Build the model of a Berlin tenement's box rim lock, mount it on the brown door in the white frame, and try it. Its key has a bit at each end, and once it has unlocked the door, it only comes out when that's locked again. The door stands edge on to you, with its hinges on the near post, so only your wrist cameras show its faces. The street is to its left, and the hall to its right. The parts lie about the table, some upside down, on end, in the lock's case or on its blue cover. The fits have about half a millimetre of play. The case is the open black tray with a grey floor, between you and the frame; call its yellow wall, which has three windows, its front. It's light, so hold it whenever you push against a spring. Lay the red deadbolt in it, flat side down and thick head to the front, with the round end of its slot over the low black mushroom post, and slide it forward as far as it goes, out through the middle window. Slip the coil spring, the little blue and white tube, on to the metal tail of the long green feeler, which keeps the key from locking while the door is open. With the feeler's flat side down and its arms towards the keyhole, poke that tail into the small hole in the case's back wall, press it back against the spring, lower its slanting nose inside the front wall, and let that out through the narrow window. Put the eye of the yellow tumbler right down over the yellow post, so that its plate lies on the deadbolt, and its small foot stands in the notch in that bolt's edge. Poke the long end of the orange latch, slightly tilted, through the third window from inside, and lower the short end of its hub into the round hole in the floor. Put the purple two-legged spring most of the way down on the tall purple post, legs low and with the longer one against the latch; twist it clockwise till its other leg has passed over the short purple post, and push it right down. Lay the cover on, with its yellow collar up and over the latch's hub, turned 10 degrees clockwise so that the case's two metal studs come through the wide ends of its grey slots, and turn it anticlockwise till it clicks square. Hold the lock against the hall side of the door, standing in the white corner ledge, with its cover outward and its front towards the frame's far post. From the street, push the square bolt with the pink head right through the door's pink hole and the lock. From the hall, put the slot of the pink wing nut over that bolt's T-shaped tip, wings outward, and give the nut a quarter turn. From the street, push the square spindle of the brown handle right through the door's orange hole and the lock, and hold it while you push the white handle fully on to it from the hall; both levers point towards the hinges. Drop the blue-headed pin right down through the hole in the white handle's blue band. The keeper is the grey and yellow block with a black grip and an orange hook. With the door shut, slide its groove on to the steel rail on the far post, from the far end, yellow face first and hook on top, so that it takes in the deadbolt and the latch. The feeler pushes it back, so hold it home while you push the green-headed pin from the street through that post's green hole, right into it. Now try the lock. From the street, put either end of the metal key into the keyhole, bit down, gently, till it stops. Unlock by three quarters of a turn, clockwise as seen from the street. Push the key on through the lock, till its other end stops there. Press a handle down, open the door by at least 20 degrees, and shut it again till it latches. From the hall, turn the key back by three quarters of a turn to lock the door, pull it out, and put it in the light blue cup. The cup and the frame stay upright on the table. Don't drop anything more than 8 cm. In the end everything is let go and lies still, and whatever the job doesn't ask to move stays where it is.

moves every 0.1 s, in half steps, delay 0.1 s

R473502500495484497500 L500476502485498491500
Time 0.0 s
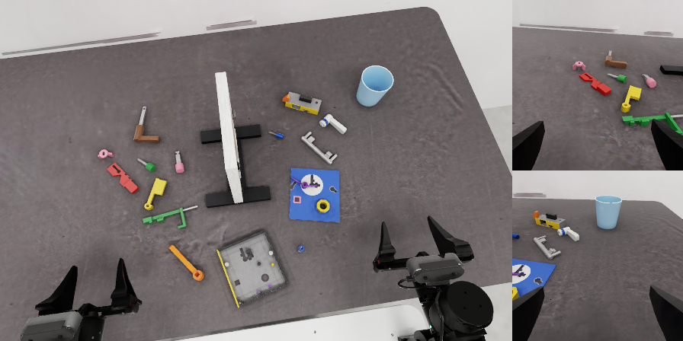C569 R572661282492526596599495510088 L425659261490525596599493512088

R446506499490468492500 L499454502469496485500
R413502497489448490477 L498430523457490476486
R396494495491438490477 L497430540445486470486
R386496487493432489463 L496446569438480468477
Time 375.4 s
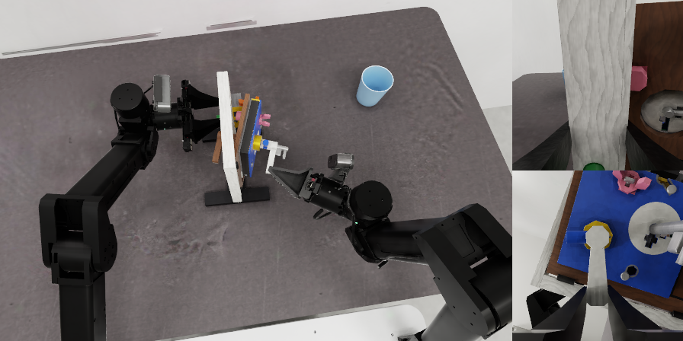C569 R506647304410489542503595531016 L484655341599497510510502401042

R500502492500520500490 L500506500
R501502494500520500490 L500506500
R500500492500524500490 L500506500
R501502494500516500490 L500506500
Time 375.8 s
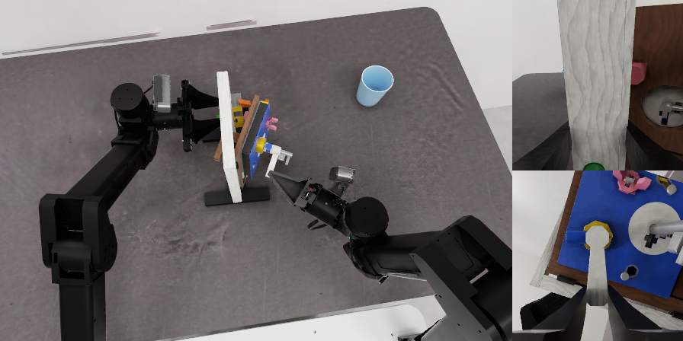C569 R506647302417489554507595531016 L484655341599497510510502401042

R502502500500508498490 L500506500
L500506500
L500506500
L500506500
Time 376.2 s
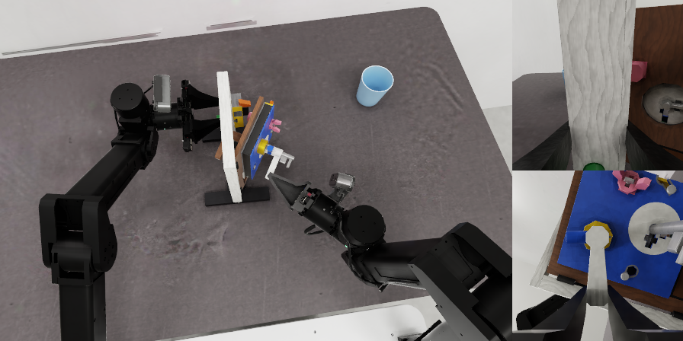C569 R506647301419489558509595530016 L484655341599497510510502401042

L500506500
L500506500
L500506500
R499500506500486500490 L500506500
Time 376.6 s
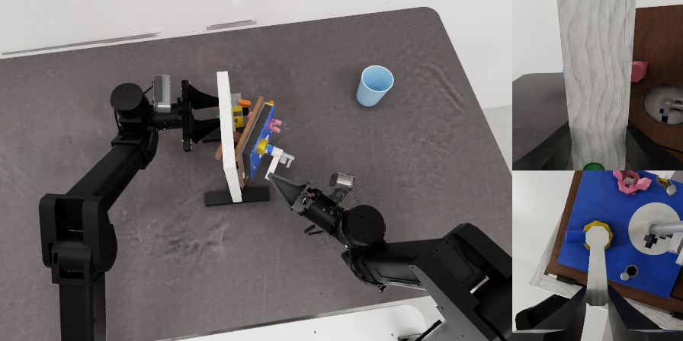C569 R506647301419489558509595531016 L484655341599497510510502401042

R499500515500472500490 L500506500
R498500517500464500490 L500506500
R496500516500462500490 L500506500
R496500516500464500490 L500506500
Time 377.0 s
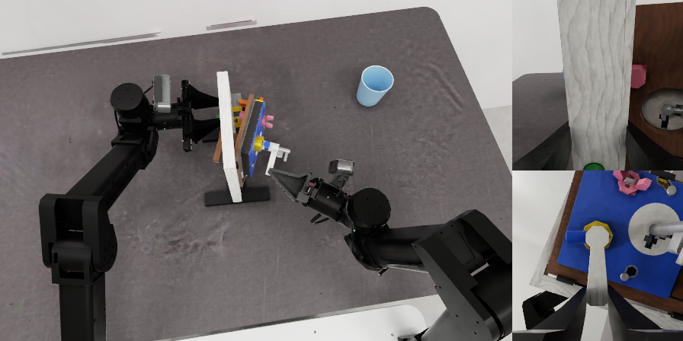C569 R505647304411489544504595532016 L484655341599497510510502401042

R495500514500466498490 L500506500
R495500512500470498490 L500506500
R494500510498472500490 L500506500
R496500507498476500490 L500506500
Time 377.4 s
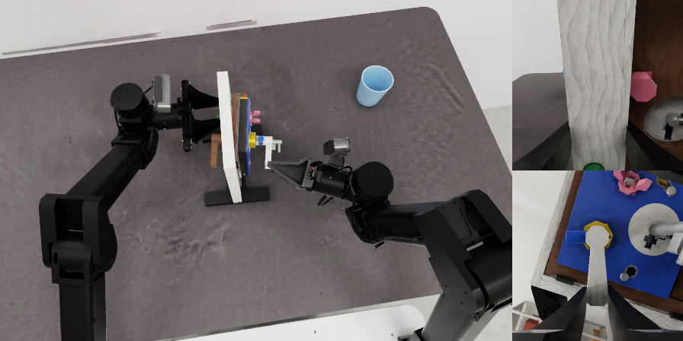C569 R505647307404490524498595533016 L484655341599497510510502401042

R496500507498480500490 L500506500
R495500505498484500490 L500506500
R495500505498486500490 L500506500
R496494501487490499490 L500506500
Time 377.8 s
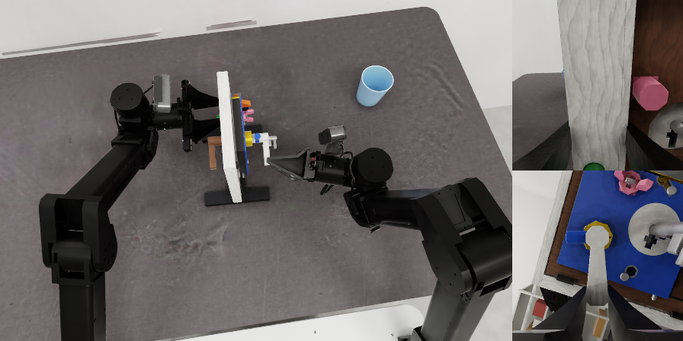C569 R504647309401490513494595532016 L484655341599497510510502401042

R496490499475496498490 L500506500
R495488497468498496490 L500506500
R496488499468500496490 L500506500
R497494497481506498490 L500506500
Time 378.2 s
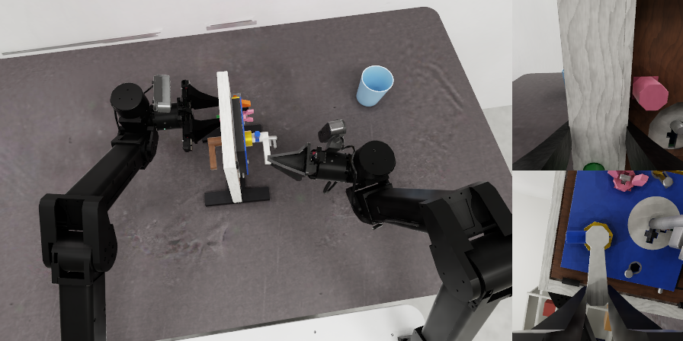C569 R505646309401492511495598521016 L484655341599497510510502401042

R498500492494514501490 L500506500
R499500494500510502490 L500506500
L500506500
L500506500
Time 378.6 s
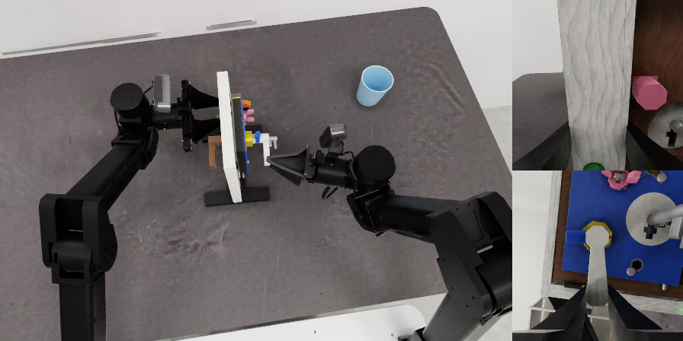C569 R504645308402494517496599514016 L484655341599497510510502401042

L500506500
L500506500
L500506500
L500506500
L500506500
L500506500
R500500500 L500506500
R500500500500500500514 L500506500
R500500500500500500512 L500506500
R498500500500500500509 L500506500
L500506500
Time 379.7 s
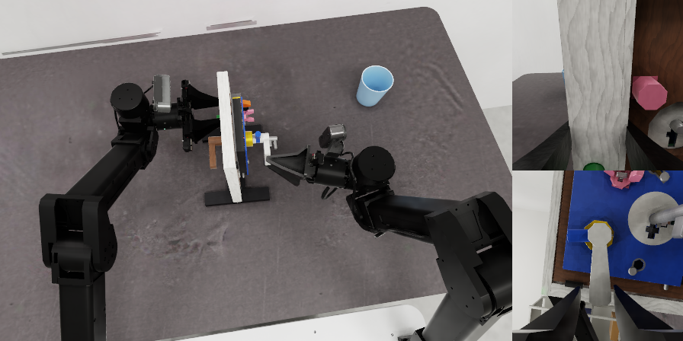C569 R504645308402493517496599515027 L484655341599497510510502401042

L500506500
L500506500
R529504499502500500500 L500506500
R557506496506500499500 L500506500
R552496518541502492500 L500506500
R528482538575504488500 L500506500
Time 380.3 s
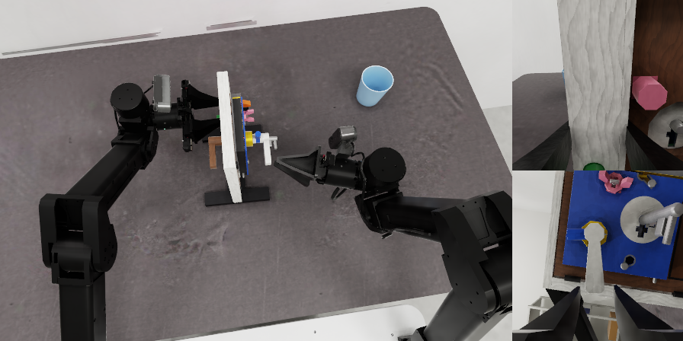C569 R510646308402494518497598519027 L484655341599497510510502401042

R514478548597504484500 L500506500
R514484550600504481500 L500506500
R513494544600504481500 L500506500
R511500536600502481500 L500506500
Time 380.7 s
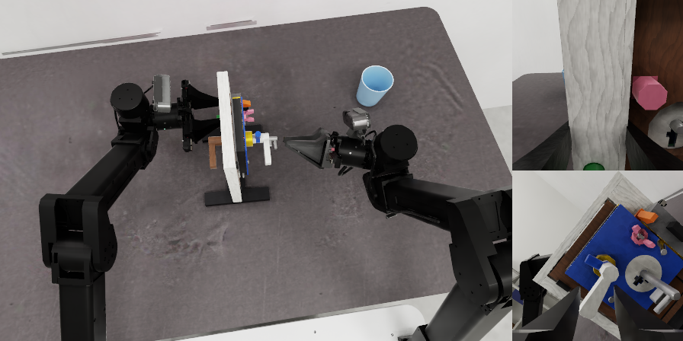C569 R513642316402493516505577564027 L484655341599497510510502401042

R507510529600500481500 L500506500
R506512525602498481500 L500506500
R505520519603496483500 L500506500
R504524516603494483500 L500506500
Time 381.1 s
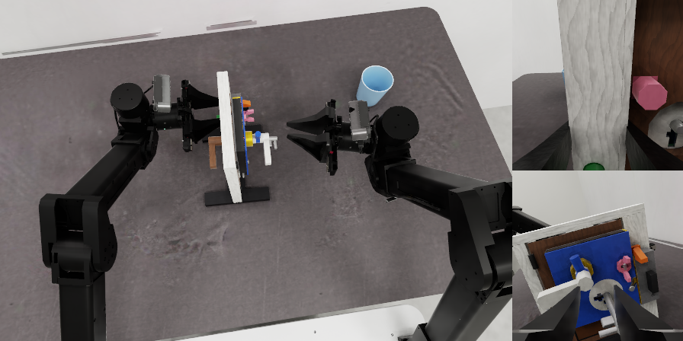C569 R515642322401495512511513599027 L484655341599497510510502401042

R503528512601492485500 L500506500
R502530510602492487500 L500506500
R502532508601490492500 L500506500
R502532508601490494500 L500506500
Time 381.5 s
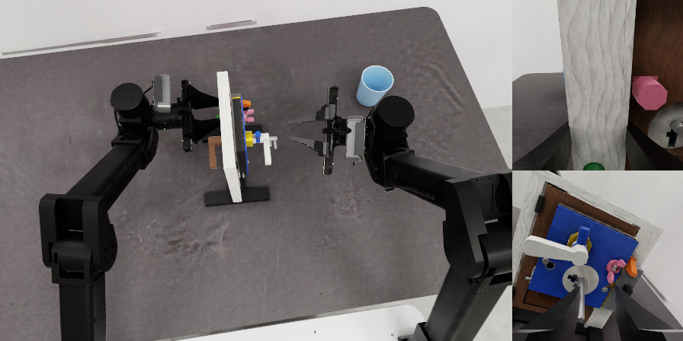C569 R515647324400498504504449586027 L484655341599497510510502401042

R503532505600490498500 L500506500
R503534505601490500500 L500506500
R503532505601488502500 L500506500
R503530503601488502500 L500506500
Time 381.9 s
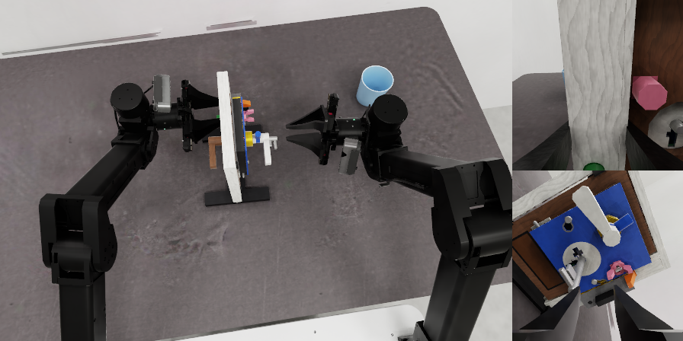C569 R515653325400499496499407537027 L484655341599497510510502401042

R504528501589490503500 L500506500
R504528501575492504500 L500506500
R490520500550494504500 L500506500
R475514498530496503500 L500506500
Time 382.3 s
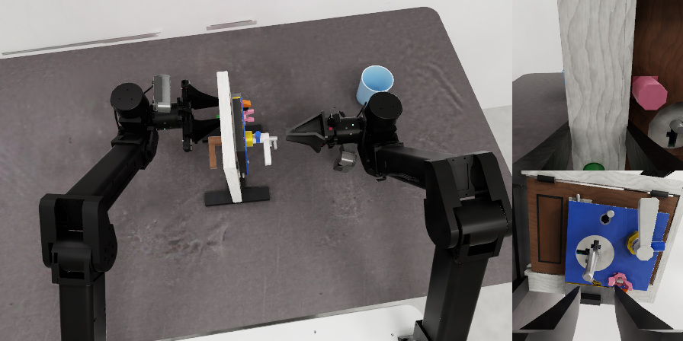C569 R515658326400501490501402483027 L484655341599497510510502401042

R479506497511498501500 L500506500
R492506500 L500506500
R501506504 L500506500
R503508503494502499500 L500506500
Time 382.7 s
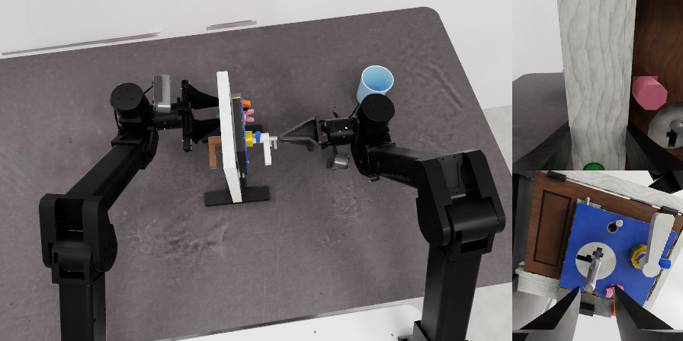C569 R512658325401500487503404471027 L484655341599497510510502401042

R501508504494502499500 L500506500
R501506504494502499500 L500506500
R501504504 L500506500
L500506500
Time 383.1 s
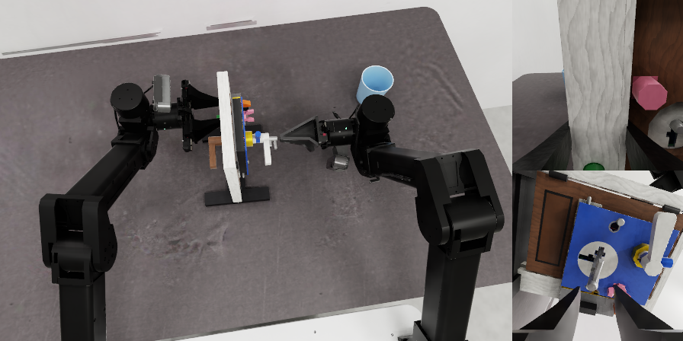C569 R512659326401500488503404472027 L484655341599497510510502401042

L500506500
L500506500
L500506500
R492502500498502499500 L500506500
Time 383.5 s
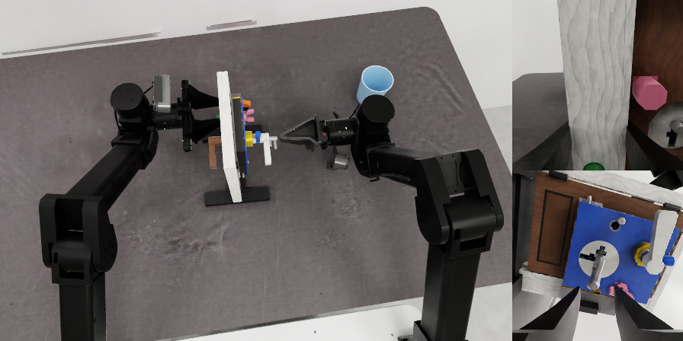C569 R512659326401500488503404474027 L484655341599497510510502401042

R482504500495502497500 L500506500
R479500499 L500506500
R481494497 L500506500
R485492498 L500506500
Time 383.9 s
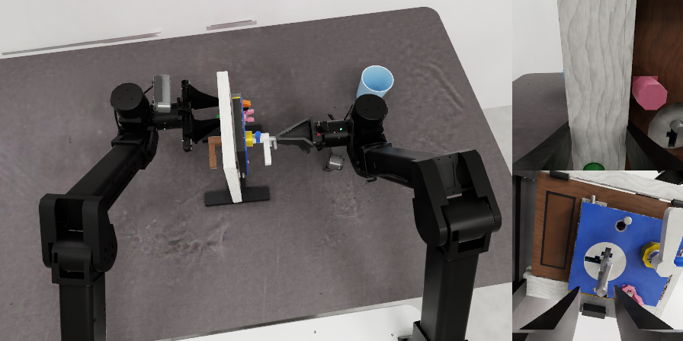C569 R510661326401501489501403477027 L484655341599497510510502401042

R485494498 L500506500
R489494499 L500506500
R496494499 L500506500
R498494499502500501472 L500506500
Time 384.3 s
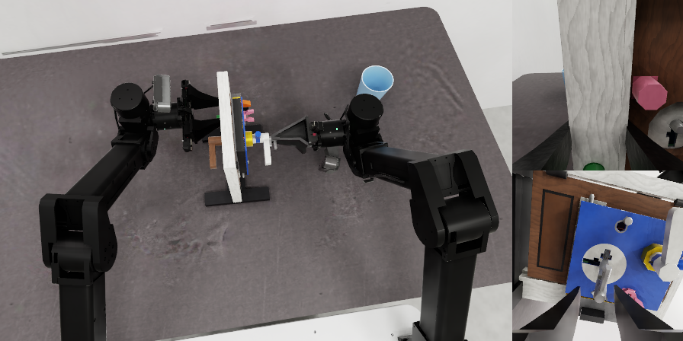C569 R508660326401501489501403477027 L484655341599497510510502401042

R500496498502500501472 L500506500
R500496498502500501486 L500506500
R500500498500500500490 L500506500
R500500498500500500490 L500506500
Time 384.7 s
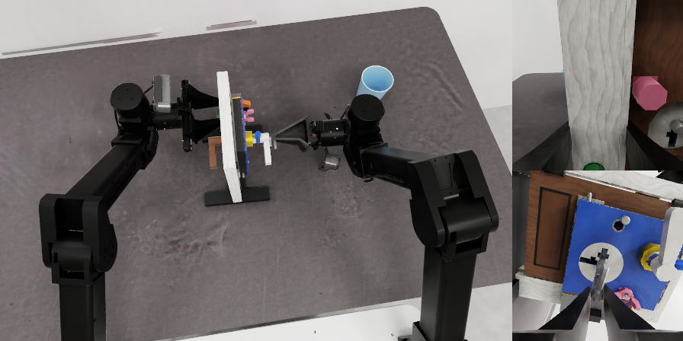C569 R508659326401501490502403475010 L484655341599497510510502401042

R500502498500500500490 L500506500
L500506500
L500506500
L500506500
L500506500
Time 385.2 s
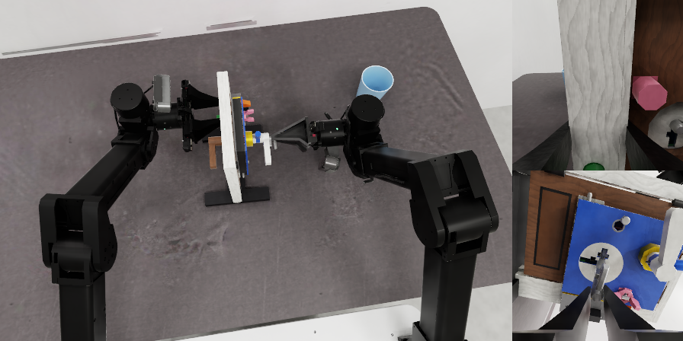C569 R508659326401501490502403475010 L484655341599497510510502401042

L500506500
L500506500
L500506500
L500506500
R498496500456498496490 L500506500
R499492502412500493490 L500506500
R499492502384500489490 L500506500
R500494502376500489490 L500506500
R500494502376502489490 L500506500
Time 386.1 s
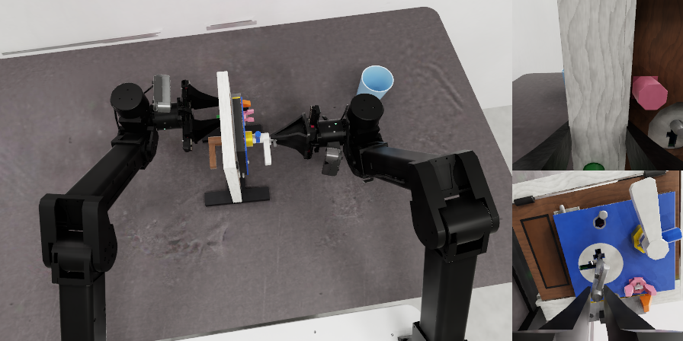C569 R508659325401500489497404527010 L484655341599497510510502401042

R500496502376502489490 L500506500
R501496504374502490490 L500506500
R501496504374502490490 L500506500
R501498504376502489491 L500506500
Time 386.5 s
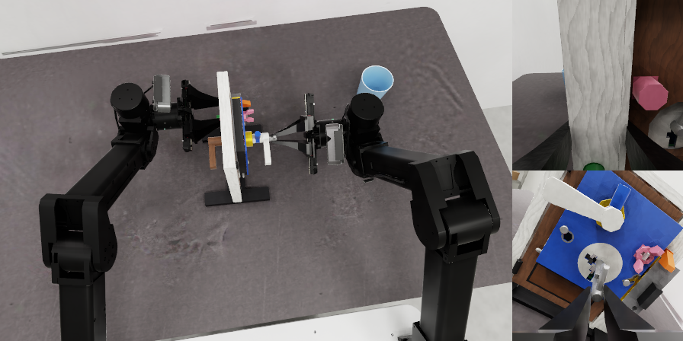C569 R508658324401499489491452587010 L484655341599497510510502401042

R501498504376502489491 L500506500
R502498501376502489491 L500506500
R502496501376502489491 L500506500
R502496501378502489491 L500506500
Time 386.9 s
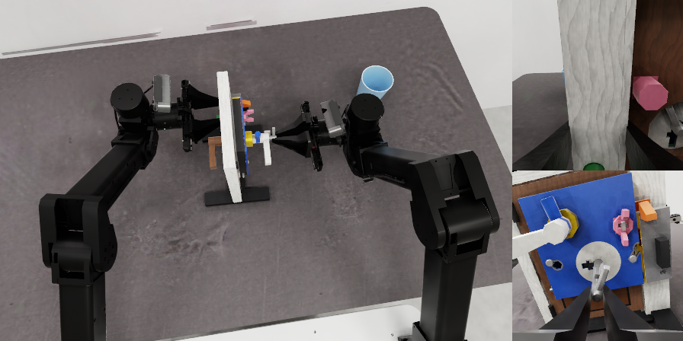C569 R508657325400499491491528595009 L484655341599497510510502401042

R500494502378502489491 L500506500
R500494502378502489491 L500506500
R503496503376502489491 L500506500
R501496504376502489491 L500506500
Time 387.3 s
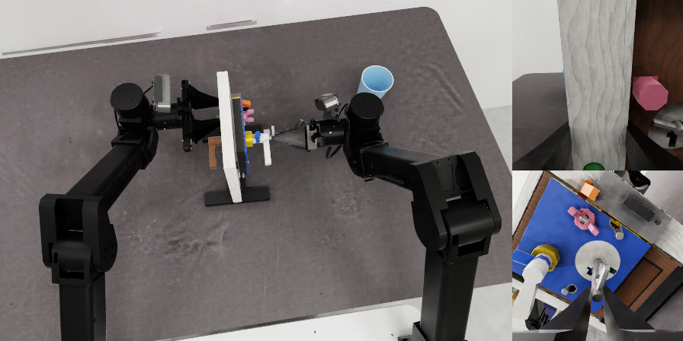C569 R507657325400501492497588548009 L484655341599497510510502401042

R501496504376502489491 L500506500
R501496506378502489491 L500506500
R501498506378502489491 L500506500
R501498506376504489491 L500506500
